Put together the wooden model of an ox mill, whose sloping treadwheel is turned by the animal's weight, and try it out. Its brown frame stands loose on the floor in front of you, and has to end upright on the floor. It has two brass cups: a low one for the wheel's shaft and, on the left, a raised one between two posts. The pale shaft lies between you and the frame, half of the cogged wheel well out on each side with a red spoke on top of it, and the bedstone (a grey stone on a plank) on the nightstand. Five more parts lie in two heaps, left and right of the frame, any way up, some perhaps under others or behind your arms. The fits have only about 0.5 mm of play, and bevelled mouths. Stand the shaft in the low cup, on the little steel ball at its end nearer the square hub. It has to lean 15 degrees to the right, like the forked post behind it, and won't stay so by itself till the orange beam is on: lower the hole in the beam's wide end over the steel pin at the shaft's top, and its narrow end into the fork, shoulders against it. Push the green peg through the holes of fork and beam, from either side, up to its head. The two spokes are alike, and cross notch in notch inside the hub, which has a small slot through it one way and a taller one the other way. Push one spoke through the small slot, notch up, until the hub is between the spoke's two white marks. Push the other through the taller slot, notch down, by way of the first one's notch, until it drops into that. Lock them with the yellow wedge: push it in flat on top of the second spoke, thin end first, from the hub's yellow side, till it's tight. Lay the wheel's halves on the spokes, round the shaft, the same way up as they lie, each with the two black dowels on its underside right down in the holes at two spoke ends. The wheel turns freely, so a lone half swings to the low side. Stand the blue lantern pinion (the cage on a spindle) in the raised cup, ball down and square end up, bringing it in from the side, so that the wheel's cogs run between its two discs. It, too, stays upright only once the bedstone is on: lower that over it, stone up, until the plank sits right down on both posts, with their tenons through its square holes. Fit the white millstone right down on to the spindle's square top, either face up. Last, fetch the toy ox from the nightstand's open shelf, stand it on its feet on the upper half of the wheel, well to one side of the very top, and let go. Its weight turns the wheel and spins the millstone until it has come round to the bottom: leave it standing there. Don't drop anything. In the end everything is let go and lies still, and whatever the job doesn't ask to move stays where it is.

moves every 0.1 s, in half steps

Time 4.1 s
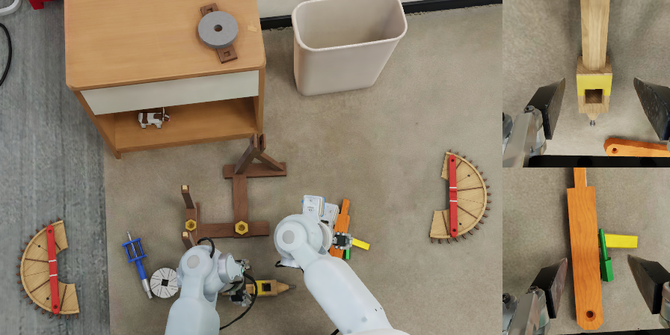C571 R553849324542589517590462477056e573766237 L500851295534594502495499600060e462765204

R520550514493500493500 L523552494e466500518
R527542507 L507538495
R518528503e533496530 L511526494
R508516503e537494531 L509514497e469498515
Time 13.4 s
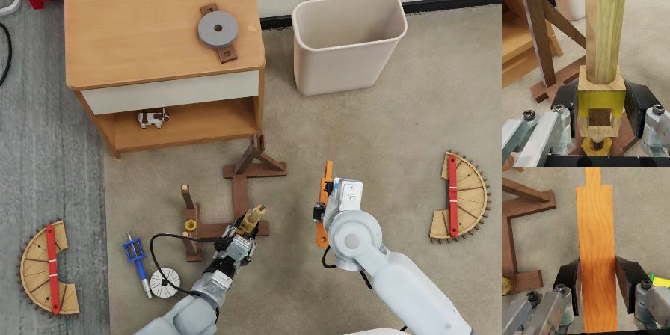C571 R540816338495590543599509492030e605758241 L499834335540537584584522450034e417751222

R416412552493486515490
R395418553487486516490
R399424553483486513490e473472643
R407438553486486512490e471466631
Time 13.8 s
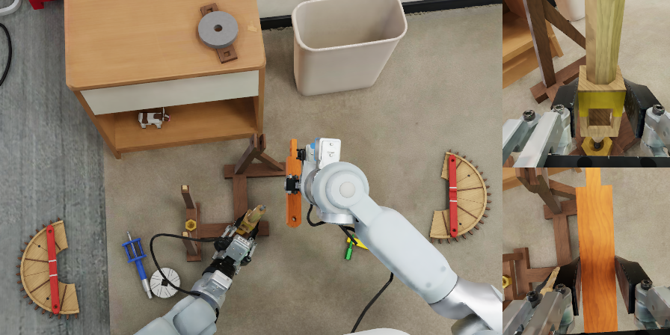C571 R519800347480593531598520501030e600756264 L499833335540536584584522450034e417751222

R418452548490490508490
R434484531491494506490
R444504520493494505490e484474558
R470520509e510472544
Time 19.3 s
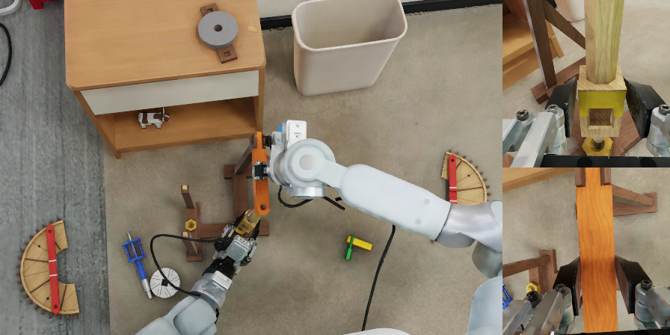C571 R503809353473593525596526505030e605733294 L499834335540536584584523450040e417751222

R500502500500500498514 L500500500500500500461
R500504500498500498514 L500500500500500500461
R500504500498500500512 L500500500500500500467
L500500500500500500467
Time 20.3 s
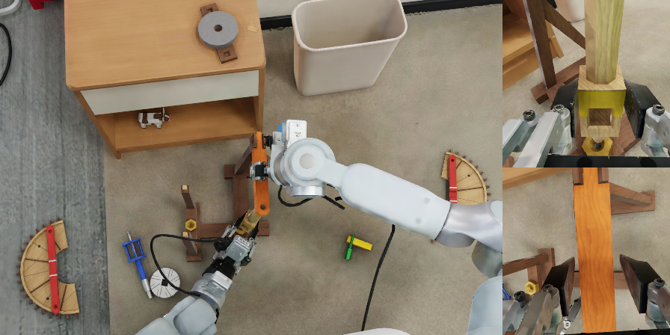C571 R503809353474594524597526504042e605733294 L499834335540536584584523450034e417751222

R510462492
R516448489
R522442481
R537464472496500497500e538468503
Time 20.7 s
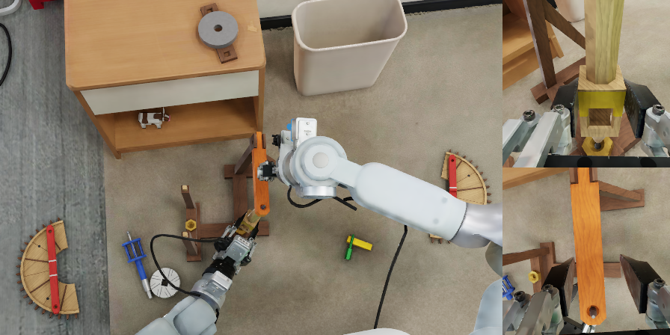C571 R508799349474594523597525504042e611730293 L499834335540536584584523450034e417751222

R549488466493500495500e541466499
R570532458490502490500
R580560451486502489500
R588582440482502487500
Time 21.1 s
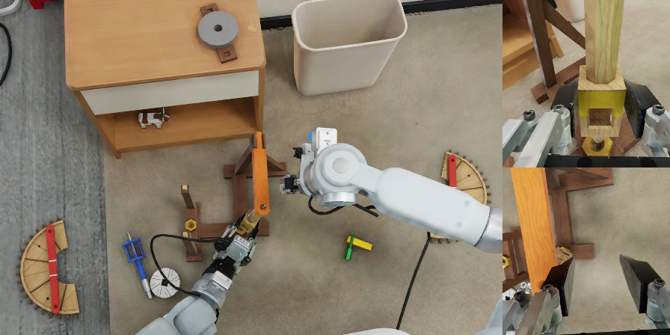C571 R520804342480596517598520501042e619726291 L499834335540536584584523450034e417751222

R587584442482502487500
R589586443480504488500e532488477
R593586445480504486500e530488481
R597586446482504485500
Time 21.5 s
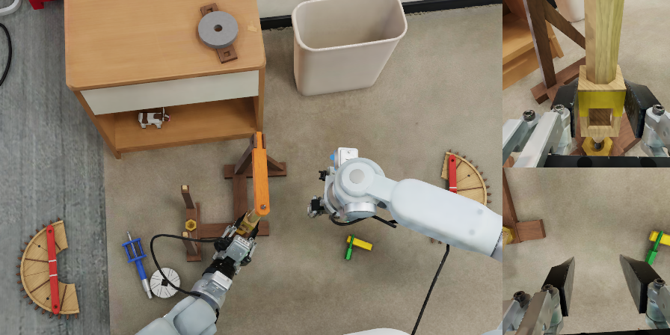C571 R540823330490599503599510497042e626725285 L499834335540536584584523450034e417751222

R591586443482504487500
R584580448482502489500
R577570455484502489500
R559550468489504492500
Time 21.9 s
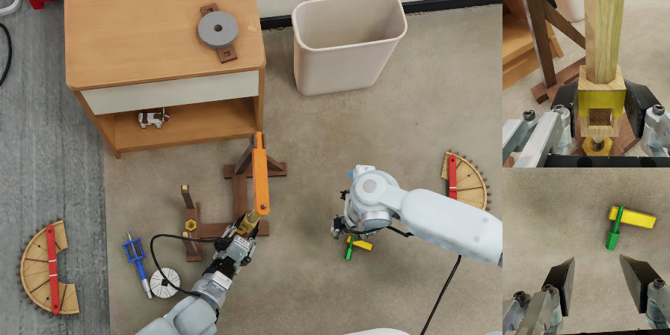C571 R555837320497600492600503494042e628725282 L499834335540536584584523450034e417751222

R541536477493502495500
R521518487e501490506
R509508494e500490510
R504500503
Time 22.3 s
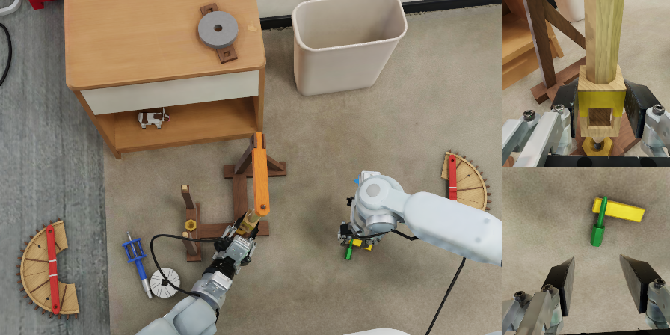C571 R559840318499599489600501494042e629724282 L499834335540536584584523450034e417751222

hold
hold
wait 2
R504514499498512500500
R504528499496524499500
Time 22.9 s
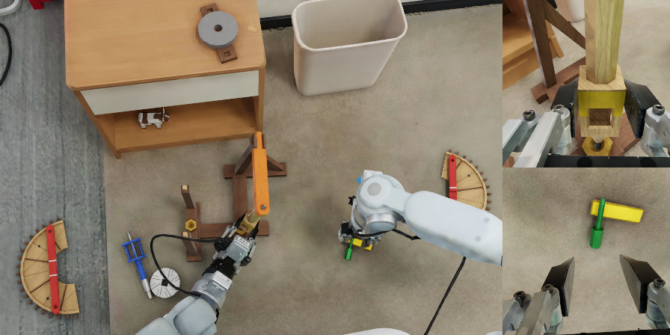C571 R560842318498599489599501488042e629725282 L499834335540536584584523450034e417751222

R505552495496528501500
R501566492496530501500
R504568487496518499500
R498562487
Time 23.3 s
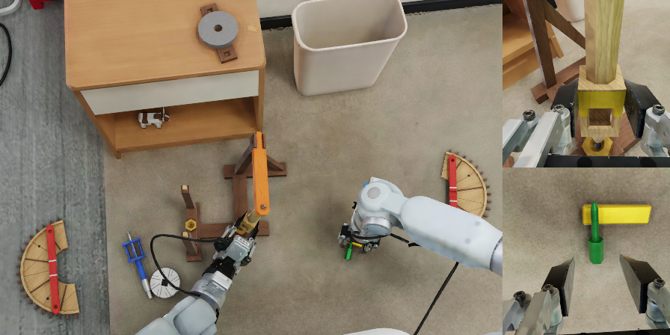C571 R560852317495599487596501473042e626729280 L499834335540536584584523450034e417751222

R498544489
R500532490
R499518494
R499512494
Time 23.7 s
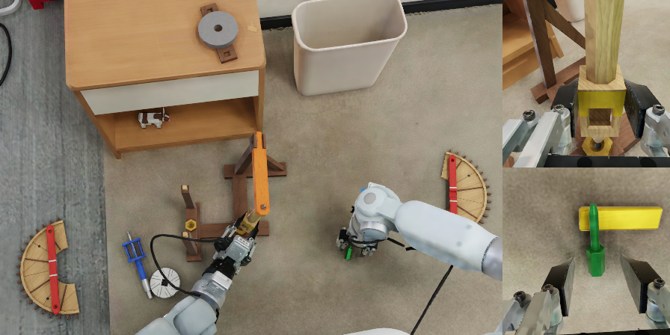C571 R560859316496599487596501472042e623732280 L499834335540536584584523450034e417751222

R497506495
R497504495
R497502495498500500460
R497502495498500500460
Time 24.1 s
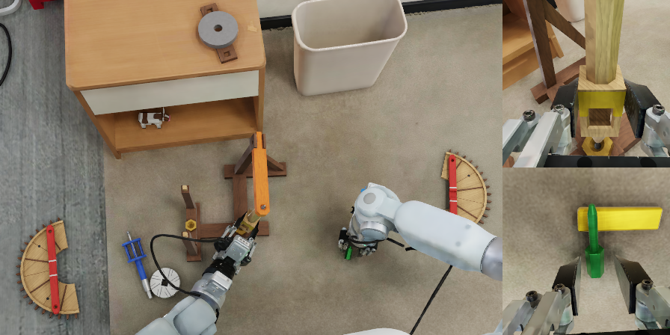C571 R560860316496599487596500472023e623732280 L499834335540536584584523450034e417751222

R496502497500500500469
R496500497500500500485
R496500497500500502485
R496500497500500502485
R498492498
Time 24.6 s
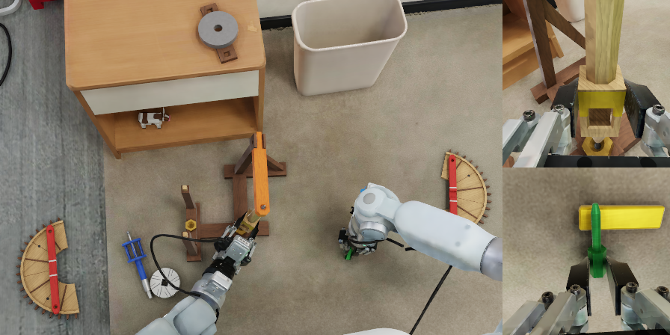C571 R560860316495599487596501472015e623732280 L499834335540536584584523450034e417751222

R500484498
R502454502
R501428504
R496422511
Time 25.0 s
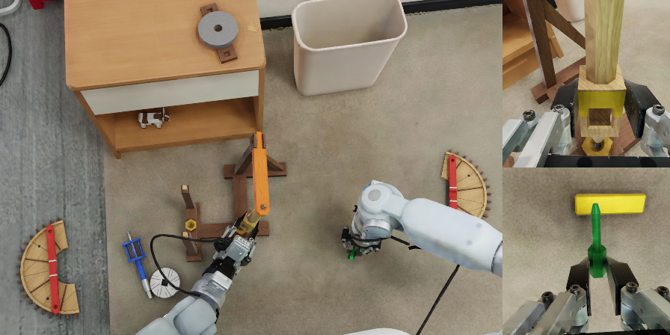C571 R561852315496599486596500472015e626729280 L499834335540536584584523450034e417751222

R494432509
R497462506
R499486506
R499496504
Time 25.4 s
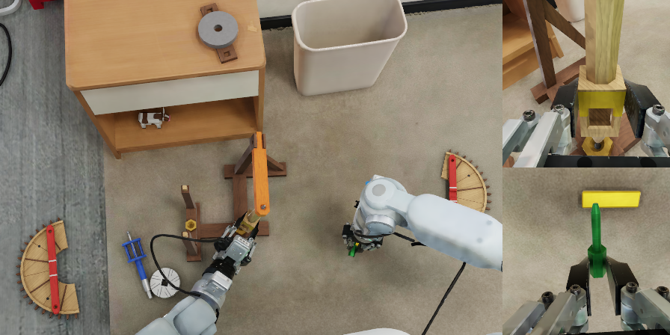C571 R560844316495599487596501472015e629726280 L499834335540536584584523450034e417751222

R501496504
R501496504
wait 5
R491488506500504500490
R479476515502508502490
R454448530503518507490
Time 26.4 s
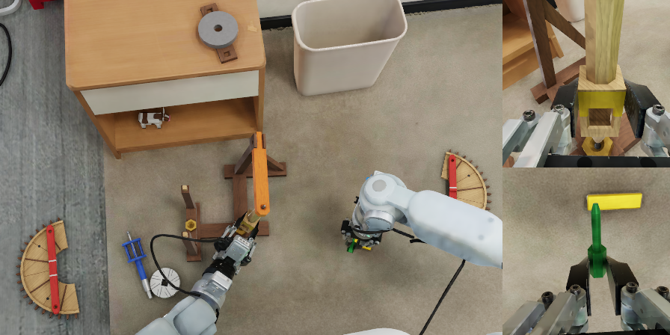C571 R557840318494599487594502467015e629725280 L499834335540536584584523450034e417751222

R440430540505526507490
R425412554506530509490
R415404554506530511490
R415400558506532511490e477514514
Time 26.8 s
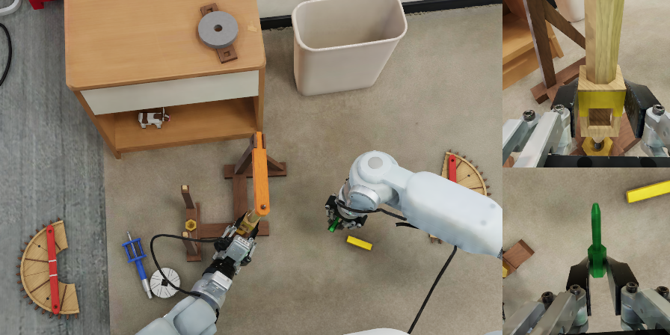C571 R544822328486599493584508446015e627725284 L499834335540536584584523450034e417751222

R415400558506532511490e471520515
R415402556506534513490
R415402554506534513490
R412416560504534513490
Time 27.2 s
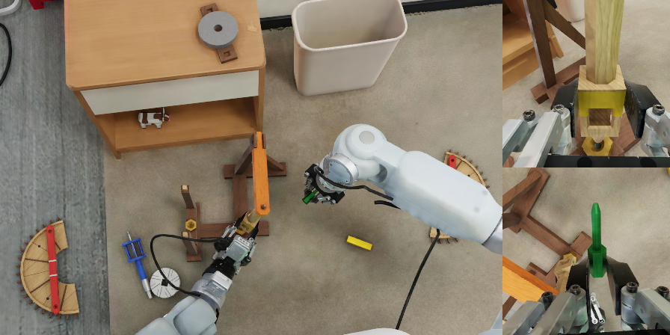C571 R528803339478597501566516427015e619728288 L499834335540536584584523450034e417751222

R408430561500534514490
R403460568489538514490
R399484576483540517490e397540532
R395504579478542520490e382548524
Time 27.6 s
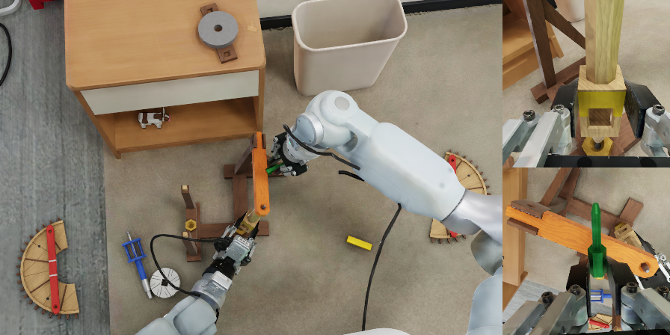C571 R507795353466594501542516411015e602733296 L499834335540536584584523450034e417751222

R395518577476544522490
R402526574474542520490
R410526573474540518490
R435532559481532513490e394518500
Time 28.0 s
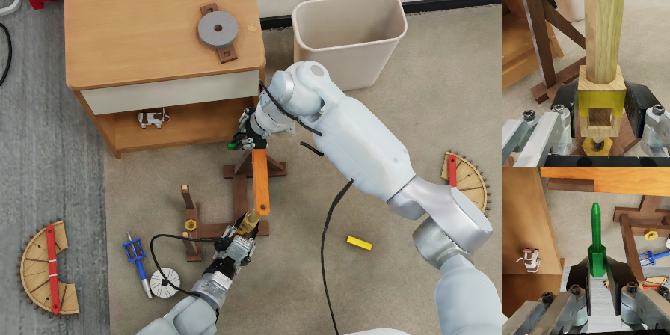C571 R487798368453588498514505401015e581737300 L499834335540536584584523450034e417751222

R458540541486524510490e414520491
R477540514488514508490
R499536506496506501490
R504520501
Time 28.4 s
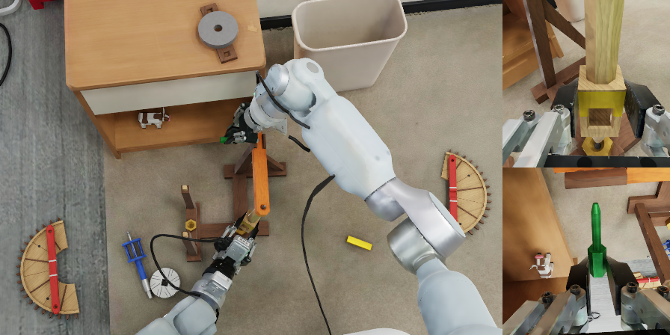C571 R483804372450586498505500400015e571739299 L499834335540536584584523450034e417751222

R499510496
R497504495
R497504495
R496504497
